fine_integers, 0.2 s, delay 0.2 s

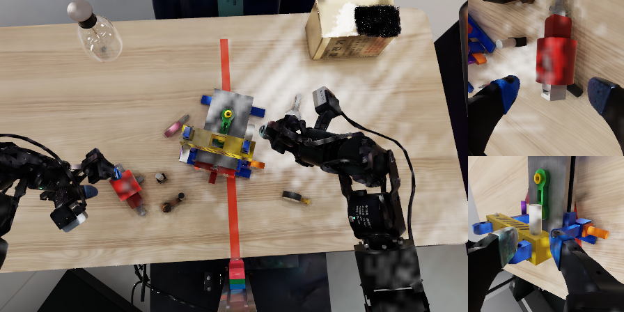R 325 -77 162, 42 59 -69, -21 -68 -71, 28. L 257 251 83, -4 -49 -87, -36 82 -45, 65. Camera 154 1 750, 22 -2 -98, -5 -100 1
32474,-7675,16212,-23239,4626,-4207,2832,25705,25100,8256,5212,-28682,7455,6484

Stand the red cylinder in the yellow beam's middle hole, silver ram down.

32479,-7680,16206,-23224,4624,-4204,2818,25759,25111,7562,4840,-28562,6802,6600
